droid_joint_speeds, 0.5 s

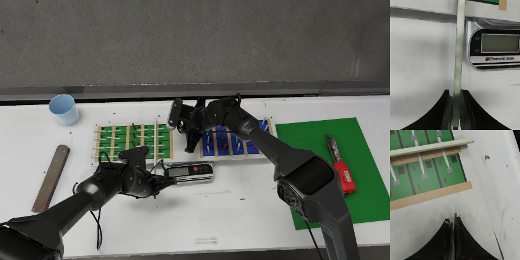R joints 33 132 -108 19 43 -57, 445 62 57, 25 42 -87, 96 -20 18, 0. L joints -23 89 -42 -19 30 -15, 263 140 57, 22 -24 -95, 6 -97 26, 6. Camera -22 42 871, 50 -1 -87, -1 -100 1

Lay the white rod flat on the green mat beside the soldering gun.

[0.00, -0.23, -0.10, -0.11, 0.36, 0.09, 0.64, -0.05, -0.13, -0.19, 0.19, 0.29, 0.05, 1.00]
